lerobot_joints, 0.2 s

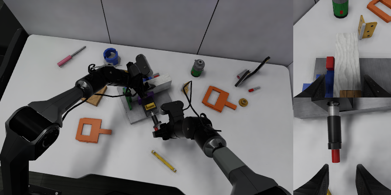R joints 31 105 -59 23 34 -14, 310 -80 83, 15 34 -93, 45 -86 -25, 31. L joints -24 126 -92 -50 30 74, 480 6 109, 38 -59 -72, -85 -53 -2, 44. Camera 101 -46 870, 38 6 -92, 16 -99 0
{"right_j1.pos": 30.7, "right_j2.pos": 105.1, "right_j3.pos": -59.2, "right_j4.pos": 22.5, "right_j5.pos": 33.9, "right_j6.pos": -14.1, "right_grip.pos": 31, "left_j1.pos": -24.4, "left_j2.pos": 125.5, "left_j3.pos": -92.0, "left_j4.pos": -50.3, "left_j5.pos": 29.7, "left_j6.pos": 74.0, "left_grip.pos": 44}

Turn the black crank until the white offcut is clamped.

{"right_j1.pos": 31.3, "right_j2.pos": 107.9, "right_j3.pos": -61.7, "right_j4.pos": 24.2, "right_j5.pos": 36.4, "right_j6.pos": -18.5, "right_grip.pos": 30, "left_j1.pos": -25.0, "left_j2.pos": 117.6, "left_j3.pos": -82.7, "left_j4.pos": -49.2, "left_j5.pos": 25.2, "left_j6.pos": 67.9, "left_grip.pos": 43}
